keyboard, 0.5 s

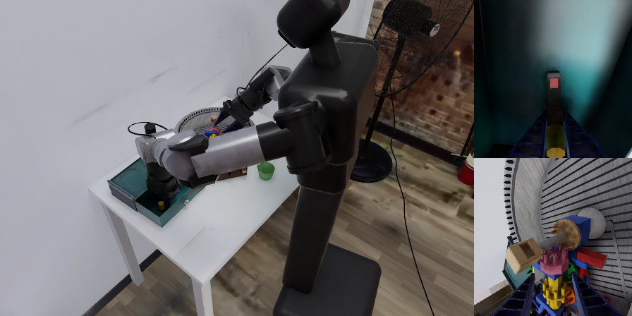R -62 897 1098, -71 71 3, 71 71 -3, 45. L -253 1023 816, 1 100 -2, 90 -1 -44, 22. Camera 1044, 0 70 72, 100 -1 0

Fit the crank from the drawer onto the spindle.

R> a5 r16 s8 k5 e6 l3 x1 L> d1 r23 w2 q1 x22
